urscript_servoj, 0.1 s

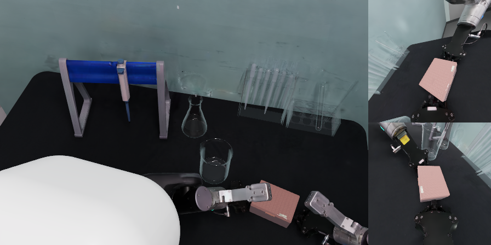R joints 32 63 -57 -68 32 -16 43, 460 -297 18, 40 66 -63, 91 -35 21, 0. L joints -51 8 84 -72 -31 31 5, 483 -158 18, 54 -56 -63, -84 -37 -39, 0. Camera -31 -109 983, 59 17 -79, 28 -96 0
servoj([0.5666, 1.0966, -1.0029, -1.1859, 0.5619, -0.2730, 0.7569]) # right
rq_move(255) # right
servoj([-0.8983, 0.1414, 1.4734, -1.2551, -0.5452, 0.5450, 0.0932]) # left
rq_move(255) # left

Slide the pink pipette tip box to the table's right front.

servoj([0.6217, 1.0343, -0.9977, -1.0695, 0.5512, -0.3232, 0.8353]) # right
servoj([-0.8894, 0.0891, 1.4534, -1.1983, -0.5532, 0.5301, 0.1114]) # left
